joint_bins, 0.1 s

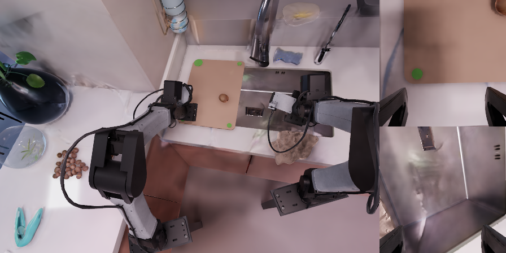R joints -18 85 30 -4 -1 -71, 293 -343 355, 48 -14 -87, 68 -56 47, 66. L joints -26 117 71 -15 1 3, 424 41 363, 44 -23 -87, -48 -88 -1, 68. Camera 3 -1 1080, 43 6 -90, -25 -95 -19

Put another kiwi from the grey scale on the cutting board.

128 128 128 128 128 128 171 133 122 123 127 130 131 178
